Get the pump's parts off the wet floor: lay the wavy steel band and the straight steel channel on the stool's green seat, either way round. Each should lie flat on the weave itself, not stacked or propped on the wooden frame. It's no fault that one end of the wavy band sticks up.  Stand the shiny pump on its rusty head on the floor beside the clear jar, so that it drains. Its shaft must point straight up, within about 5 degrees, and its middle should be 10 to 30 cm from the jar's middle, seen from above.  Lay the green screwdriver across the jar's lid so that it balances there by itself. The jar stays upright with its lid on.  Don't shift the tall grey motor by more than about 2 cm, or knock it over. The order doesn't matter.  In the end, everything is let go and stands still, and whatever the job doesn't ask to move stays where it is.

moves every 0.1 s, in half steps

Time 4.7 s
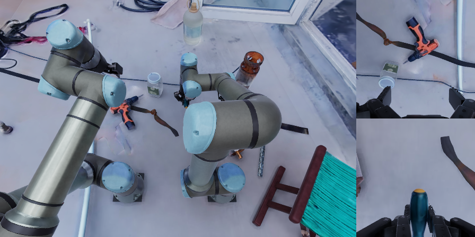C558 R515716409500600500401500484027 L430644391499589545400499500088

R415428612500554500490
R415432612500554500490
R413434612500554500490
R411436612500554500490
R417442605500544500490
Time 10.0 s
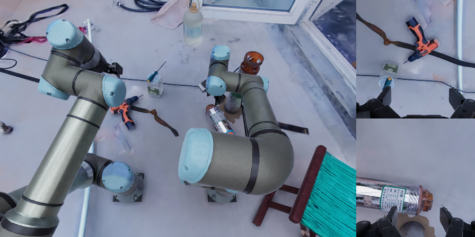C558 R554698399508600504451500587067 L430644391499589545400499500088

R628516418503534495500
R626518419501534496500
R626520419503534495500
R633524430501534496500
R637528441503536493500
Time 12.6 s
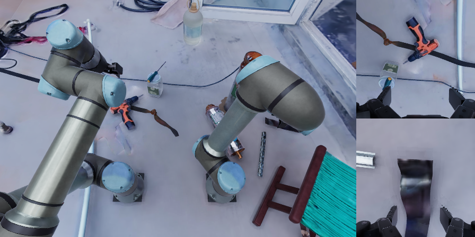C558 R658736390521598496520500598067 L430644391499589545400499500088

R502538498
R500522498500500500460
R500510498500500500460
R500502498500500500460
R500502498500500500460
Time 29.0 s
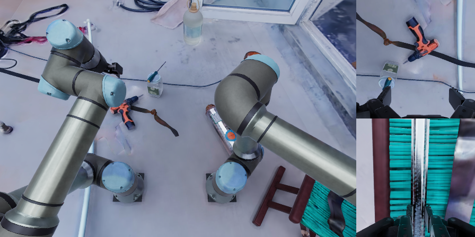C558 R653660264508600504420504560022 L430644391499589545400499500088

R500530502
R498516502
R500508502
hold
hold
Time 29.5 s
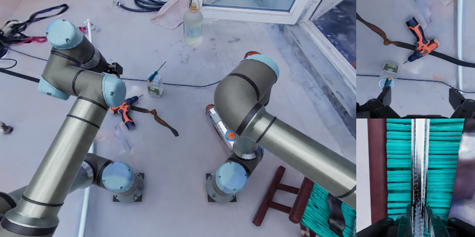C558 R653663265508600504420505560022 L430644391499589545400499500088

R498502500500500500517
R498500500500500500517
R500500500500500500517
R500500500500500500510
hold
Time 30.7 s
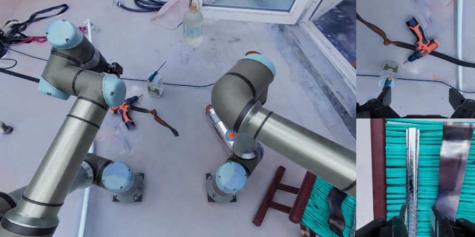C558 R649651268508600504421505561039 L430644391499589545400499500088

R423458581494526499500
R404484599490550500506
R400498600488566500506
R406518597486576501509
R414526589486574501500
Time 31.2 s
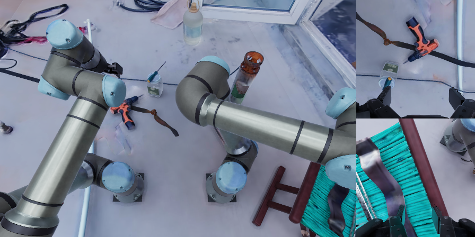C558 R628649290507599491455512588046 L430644391499589545400499500088

R425538581486570503506
R428542576487568505500
R433554573487568507505
R439560570489568508500
R442576567490570510500
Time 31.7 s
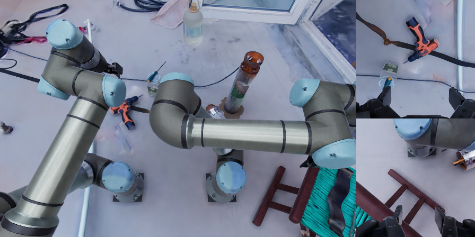C558 R614659305496598480502520598053 L430644391499589545400499500088

R444586567490572512500
R446602566491578514500
R450608565491580514500
R458616562495582515500
R462618561495582517500
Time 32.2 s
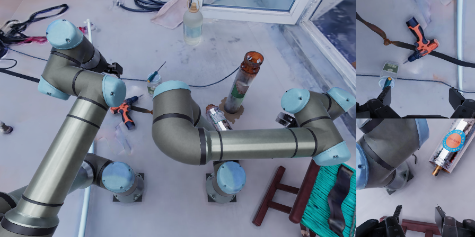C558 R602684322472595485561530574053 L430644391499589545400499500088

R467624560499580516500
R469628559499578516500
R474622550500558512500
R474614540502542510500
R476586523501520504500
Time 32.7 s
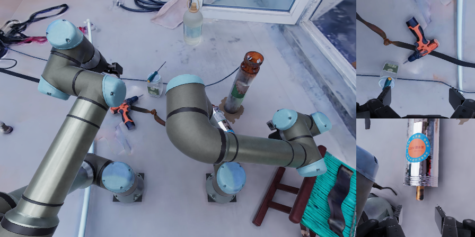C558 R595711333459591502585537538053 L430644391499589545400499500088

R476566513500510502500
R486532503
R492516502
hold
hold
R488518502
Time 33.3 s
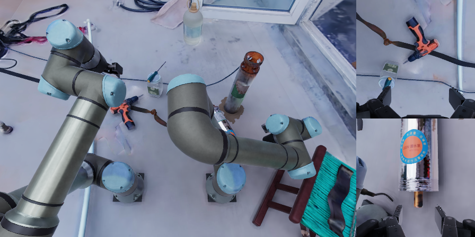C558 R593717334459591503586537536053 L430644391499589545400499500088

R477534507
R469556508500500500493
R469566508500500500493
R475562505500500500494
R482548502
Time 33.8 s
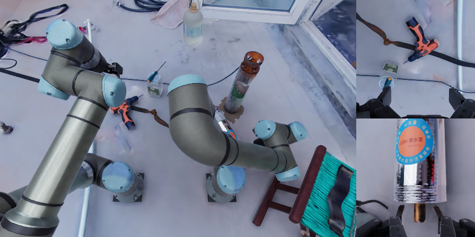C558 R587730336459591503586537536046 L430644391499589545400499500088

R488534500
R490528500
R494516501500500502460
R496508501500500502460
R498502500500500500460
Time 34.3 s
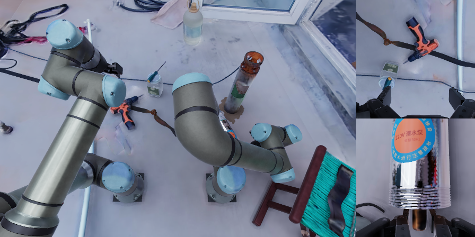C558 R586734336458591503585538536030 L430644391499589545400499500088

R500502500500500500470
R500502500500500500479
R500500500500500500479
R500500500500500500479
hold
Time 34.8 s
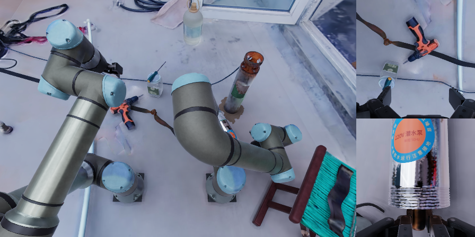C558 R586734336459591503585538536021 L430644391499589545400499500088

hold
hold
hold
R500488502498500498490
R500480502493500497490
R497460507486500493490
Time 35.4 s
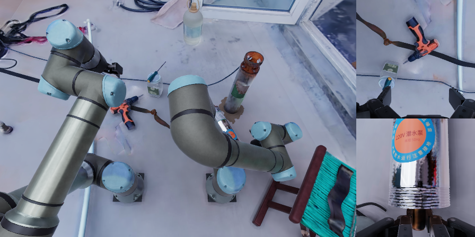C558 R585731336460591501586538535021 L430644391499589545400499500088

R496450509482500491490
R495428515475500489490
R492416520471500488490
R488398529468498482490
R483392534467498478490
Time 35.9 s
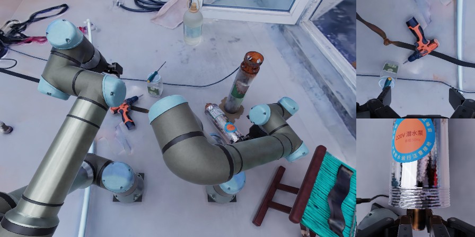C558 R583713341469593481590535527021 L430644391499589545400499500088

R478390543466496472490
R475394548467494470490
R473400557469492470490
R469404559469492470490
R467410566469490470490
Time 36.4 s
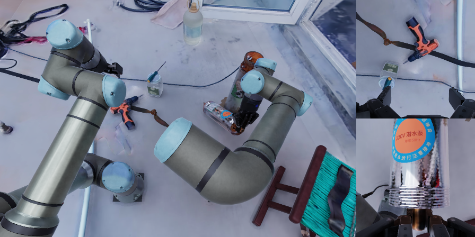C558 R577689353493589456595520525021 L430644391499589545400499500088

R465414568471488469490
R466422574472484471490
R467428576470482472490
R472436581470478474490
R479442584472476475490
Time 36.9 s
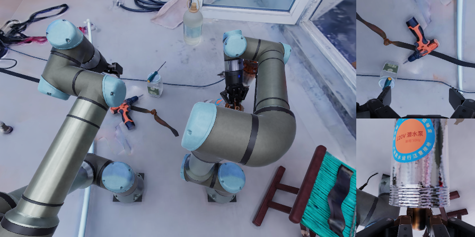C558 R570672370519575437593505535021 L430644391499589545400499500088

R483452585475472479490
R485456585475470479490
R481462586476470481490
R477466586474470481490
R469470588474470481490
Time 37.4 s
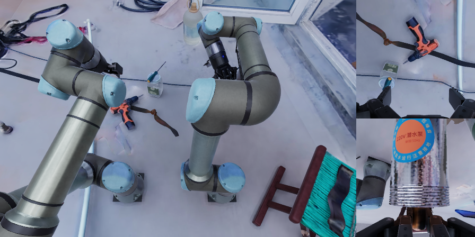C558 R565662390546557431583500555021 L430644391499589545400499500088

R463472589473470479490
R451476590473472477490
R445478589473474477490
R439484580475478477490
R441488569477482478490
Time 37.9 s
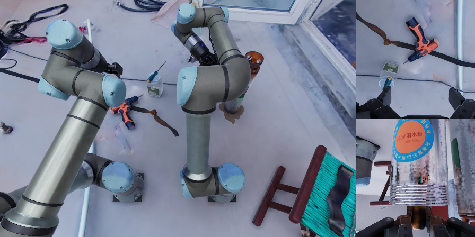C558 R553657410567532433570500571021 L430644391499589545400499500088

R448494554482490481490
R458496543487494484490
R473498526492498489490
R483498516494498493490
R491498508
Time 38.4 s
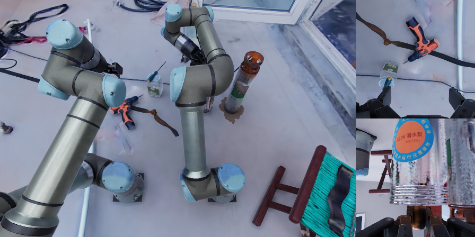C558 R546656417572520434568500574021 L430644391499589545400499500088

R491500508497500496490
R489496504498496498490
R487492505498490498490
R479488506498482500490
R473484508500476500490
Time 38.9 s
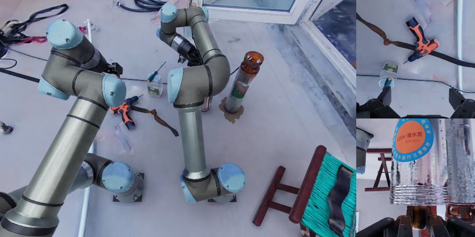C558 R542656419577518439562500578021 L430644391499589545400499500088

R459486510500468500490
R452488514500462500490
R444492518500456500490
R444492518500454500490
R444496518500454500490
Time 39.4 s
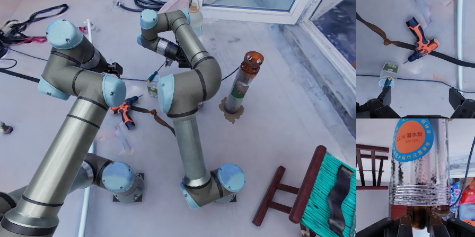C558 R531655423592519466535500594021 L430644391499589545400499500088

R446498517500456500490
R454502516500464500490
R462504514500470500490
R473506510500478500490
R481506506500484500490
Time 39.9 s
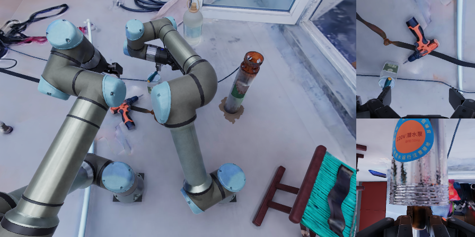C558 R521656426598519490510500599021 L430644391499589545400499500088

R490502502500492500490
R496498501
R500496498
R502496500
R502496500
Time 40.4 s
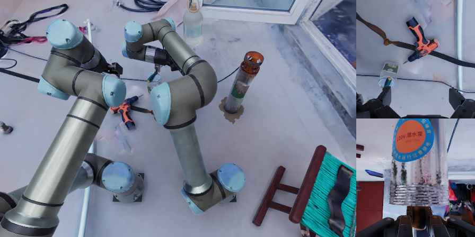C558 R520657426598519492508501600021 L430644391499589545400499500088

R500496500
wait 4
R500500500500500502490
R500502500
R500504500501500506490
R500506500
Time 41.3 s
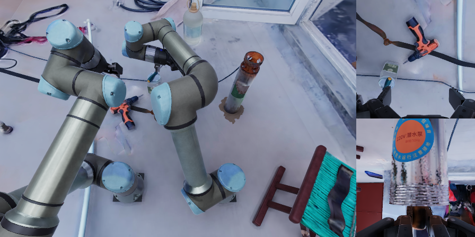C558 R520657426598520493508500600021 L430644391499589545400499500088

R500504500501500506490
R502504500501500504490
R502504500
hold
hold
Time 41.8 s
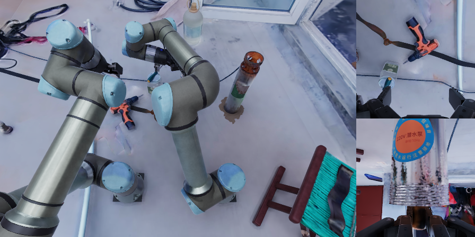C558 R520657426597523493507500600021 L430644391499589545400499500088

hold
R500500502500500502534
R500500500500500502534
R500500500500500500534
R500502500498500500525
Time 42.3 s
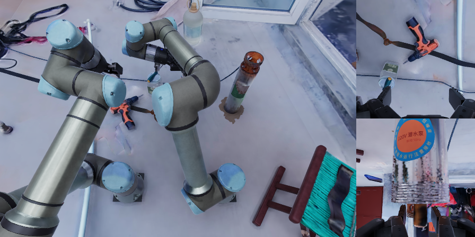C558 R521657426597523493507500600041 L430644391499589545400499500088

R498502502498500500513
R498502502
R498484500
R496468501
R492440502
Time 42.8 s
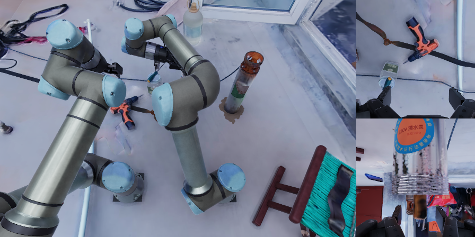C558 R520653426597523493508500600055 L430644391499589545400499500088

R488424500
R488418500
R488424500
R492456500
R496482499
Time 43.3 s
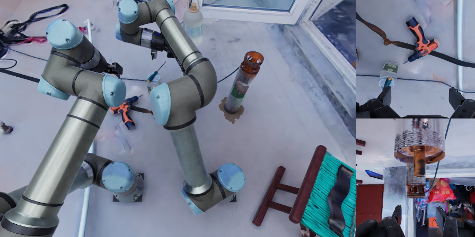C558 R518638426597523493508500600055 L430644391499589545400499500088

hold
hold
hold
hold
hold
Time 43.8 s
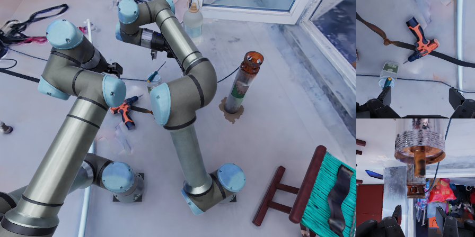C558 R518638426597523493508500600055 L430644391499589545400499500088

hold
hold
hold
hold
hold
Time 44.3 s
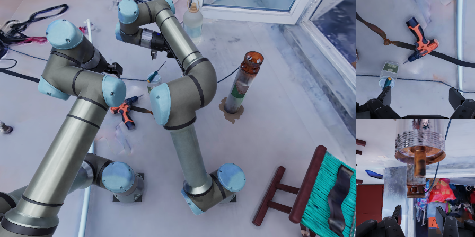C558 R518638426597523493507501600055 L430644391499589545400499500088

hold
hold
hold
hold
hold
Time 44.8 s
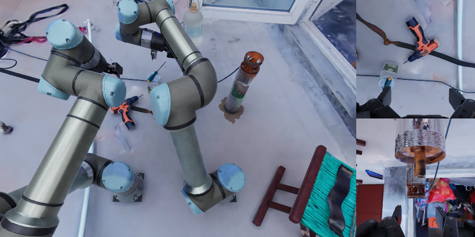C558 R518638426597523493507500600055 L430644391499589545400499500088

done
